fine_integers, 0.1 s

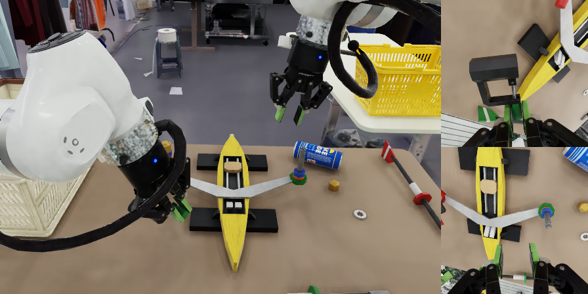R 566 -152 225, -6 21 -98, 13 -97 -21, 41. L 345 68 148, 14 -35 -93, 75 -57 33, 16. Camera -93 -8 585, 83 1 -56, 2 -100 2
56595,-15233,22535,-29209,-2036,675,4073,34494,6751,14774,24881,11854,-388,1576

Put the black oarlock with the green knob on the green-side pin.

56358,-13103,23795,-28227,-2822,1172,4050,36630,5202,16785,24619,10578,-284,0
